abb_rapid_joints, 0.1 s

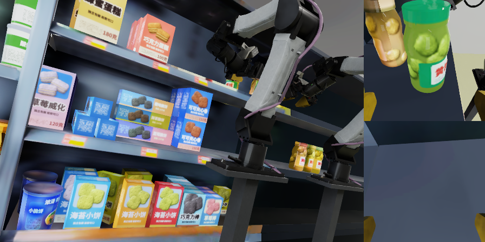R joints -19 53 65 -48 -15 -9, 277 -260 305, 82 0 -57, -2 -100 -2, 94. L joints -2 75 72 -60 73 62, 251 45 320, 10 -96 -26, -99 -11 -1, 93. Camera -401 646 91, 88 -47 1, -46 -86 23
T_ROB_R: MoveAbsJ [-18.6,53.3,64.6,-47.7,-15.1,-9.4], vmax, fine, tool0;
T_ROB_R: g_MoveTo 94.4;
T_ROB_L: MoveAbsJ [-1.6,75.0,72.1,-59.7,73.0,61.9], vmax, fine, tool0;
T_ROB_L: g_MoveTo 93.4;

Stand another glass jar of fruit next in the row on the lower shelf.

T_ROB_L: MoveAbsJ [-2.4,75.6,71.4,-57.4,74.7,60.0], vmax, fine, tool0;
T_ROB_L: g_MoveTo 94.4;
